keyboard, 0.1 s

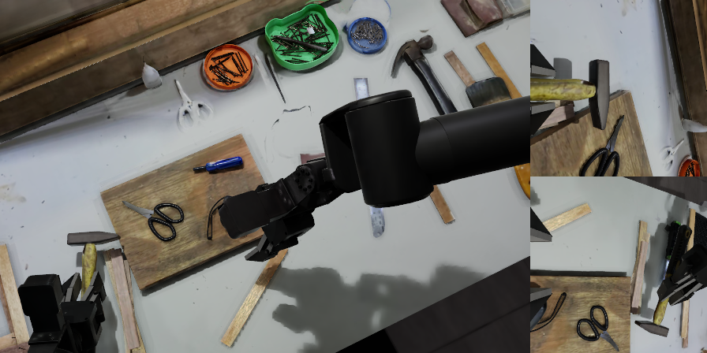R -27 805 133, -51 82 -25, -45 0 89, 45. L -296 891 72, -4 71 70, 100 -1 7, 25. Camera 968, 0 96 28, 100 0 0

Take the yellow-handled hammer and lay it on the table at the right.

R> x1 L> d14 r3 w2 e4 x18
